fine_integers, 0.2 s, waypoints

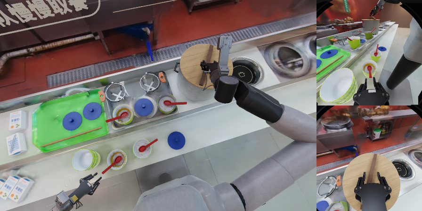R 519 -361 247, 75 -31 -59, -38 -92 0, 45. L 202 321 22, 44 -75 -50, -87 -50 -1, 24. Camera 187 4 845, 32 -11 -94, -31 -95 0
51902,-36145,24733,26000,-5218,13308,4500,20166,32076,2224,20411,-11846,11841,2376

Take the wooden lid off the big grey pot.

52487,-36466,24061,25981,-5267,13221,4636,20175,32080,2232,20421,-11852,11859,2363
